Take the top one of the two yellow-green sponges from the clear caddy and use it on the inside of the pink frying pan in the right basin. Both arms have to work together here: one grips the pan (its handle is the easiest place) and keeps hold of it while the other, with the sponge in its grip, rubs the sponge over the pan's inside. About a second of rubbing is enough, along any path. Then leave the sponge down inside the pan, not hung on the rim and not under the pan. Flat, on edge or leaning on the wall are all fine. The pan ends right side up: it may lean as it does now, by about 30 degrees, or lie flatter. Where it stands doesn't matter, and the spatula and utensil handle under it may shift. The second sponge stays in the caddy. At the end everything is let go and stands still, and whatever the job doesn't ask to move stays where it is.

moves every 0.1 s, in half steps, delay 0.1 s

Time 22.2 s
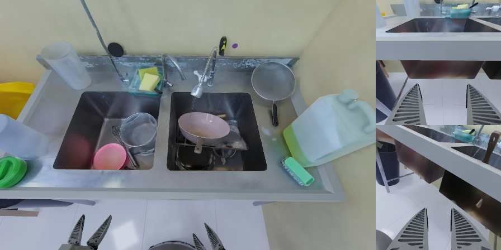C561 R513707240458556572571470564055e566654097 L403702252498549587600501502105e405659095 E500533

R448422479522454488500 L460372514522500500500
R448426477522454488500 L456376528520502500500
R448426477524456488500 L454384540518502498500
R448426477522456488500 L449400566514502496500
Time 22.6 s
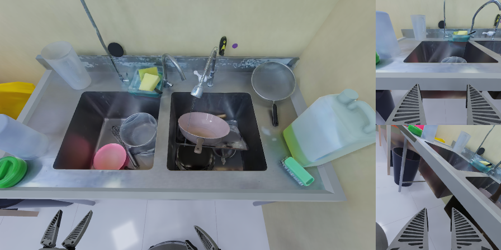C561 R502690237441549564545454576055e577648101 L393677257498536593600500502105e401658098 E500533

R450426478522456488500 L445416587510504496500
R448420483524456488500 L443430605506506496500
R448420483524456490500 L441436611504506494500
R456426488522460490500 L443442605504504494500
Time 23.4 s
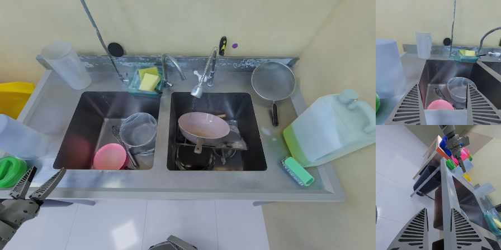C561 R486666230420544541499431573055e590643119 L373657290505531595600494497105e384658134 E500533

R496492500 L500492510
L506500502
L506502500
L504502500
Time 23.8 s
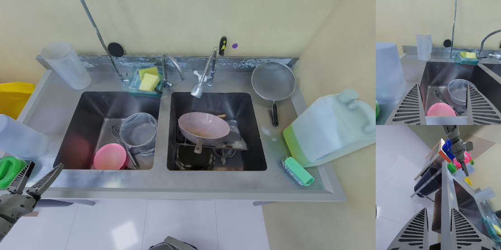C561 R485664230419544539496430571055e590643122 L372655293505531595600494496105e383657137 E500533

L504502500
L504502500
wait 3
B505499497
B510499494
B515499492
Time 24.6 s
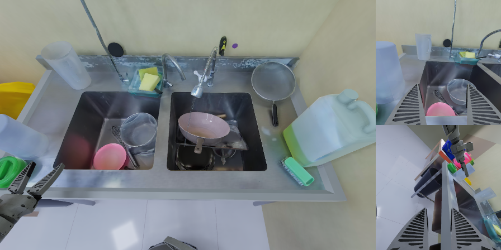C561 R485664230419544539496430571055e590643123 L373655293506531595600494496105e382657138 E500533

B519498491
B520498492
B521498492
B521497492
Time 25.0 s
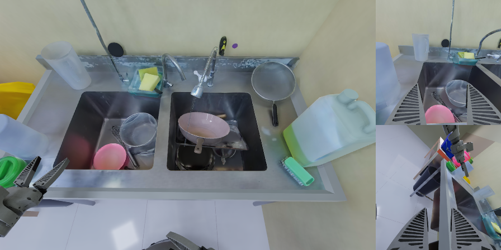C561 R487664234420544540497430571055e590643124 L376655299508531595600494494105e383657143 E500533

B521497491
B521497491
B521497491
B521496491
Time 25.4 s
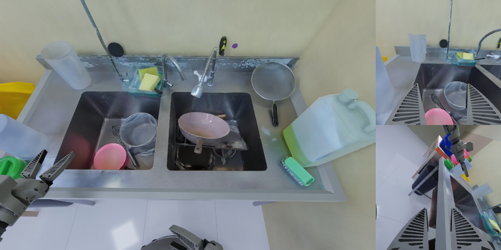C561 R489664239420544542499430571055e590643127 L379655306509531595600494492105e383657150 E500533

B521496491
B521496491
B522496491
B522496491
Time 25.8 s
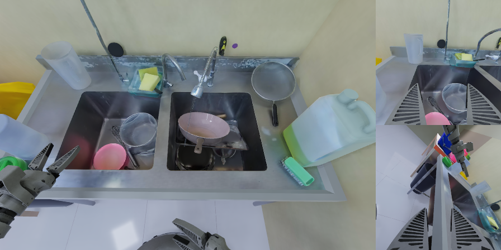C561 R491664244421544543500430571055e591643130 L382655312511531595599494491105e384657156 E500533

B522497491
B522497491
B521497491
B521496492
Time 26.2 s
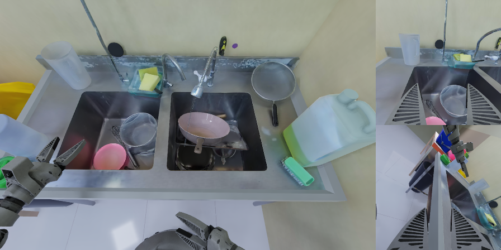C561 R493664248422544544501430571055e591643133 L386655319512531594599494489105e385657163 E500533

B521496492
B521496492
B521496491
B521497491
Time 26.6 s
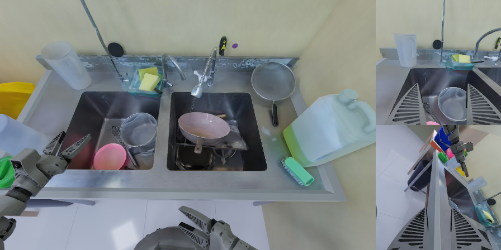C561 R496664253422544546502430571055e591643136 L389655325514531594599494487105e385657169 E500533

B521497491
B522497491
B522496491
B522496491
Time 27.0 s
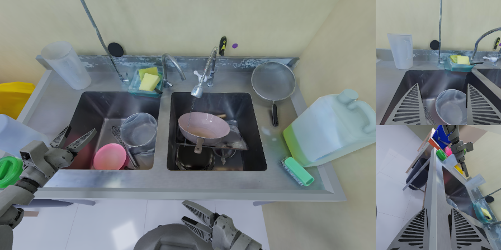C561 R498664257423544547503430571055e592643139 L393655332516531594599494486105e386657176 E500533

B522496491
B521496491
B521497491
B521497491
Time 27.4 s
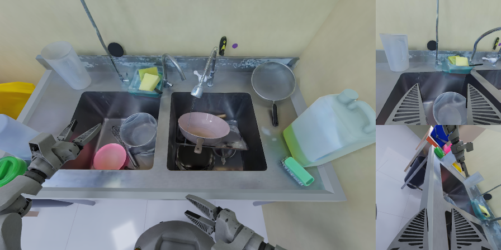C561 R501664262424544548505430571055e592643142 L397655338517531594598494484105e388657183 E500533

B521497491
B521497491
B522496492
B522496492
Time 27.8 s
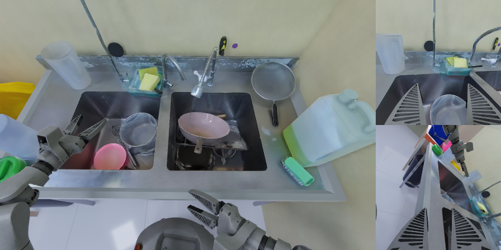C561 R503664267425544550506430571055e593643145 L401655345519531593598494482105e389657189 E500533

B522496491
B522496491
B521497491
B521497491
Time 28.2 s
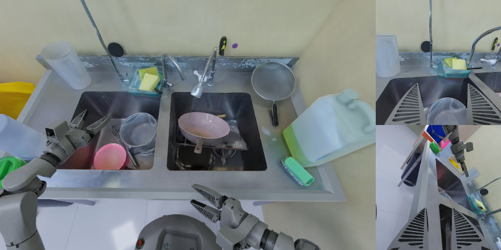C561 R506664271426544551507430571055e593643148 L405655351521531593598494480105e390657195 E500533

B521497491
B521497491
B522496491
B522496491
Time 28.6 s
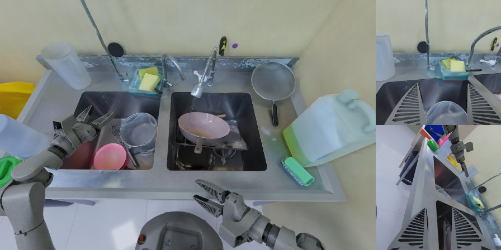C561 R509664275427544552508430571055e594643151 L409655357522531593598494479105e392657202 E500533

B522496491
B522496491
B521497492
B521497492
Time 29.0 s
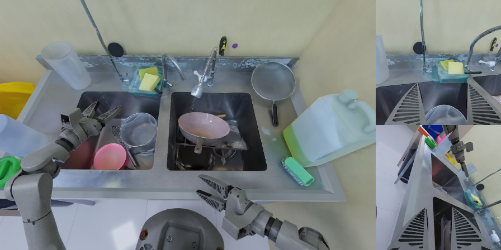C561 R511664279428544553509430571055e595643154 L413655362524531592597494477105e393657207 E500533

B521497492
B521497491
B522496491
B522496491
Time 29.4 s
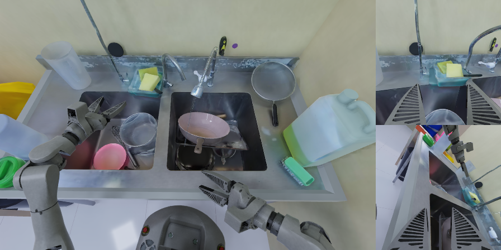C561 R514664284428544554511430570055e595643157 L417655368525531592597494476105e395657214 E500533

B522496491
B522497491
B522497491
B522497491
